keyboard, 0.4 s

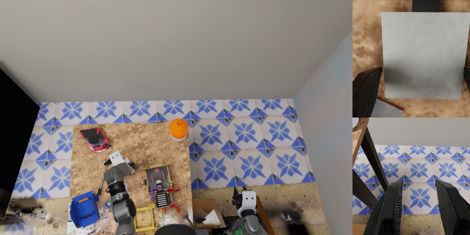R 266 983 170, -4 48 88, 100 -1 4, 29. L -220 1121 279, -11 96 24, 84 -4 54, 74. Camera 1146, 1 90 44, 100 -2 0

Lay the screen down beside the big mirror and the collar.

R> x1 L> f1 x41
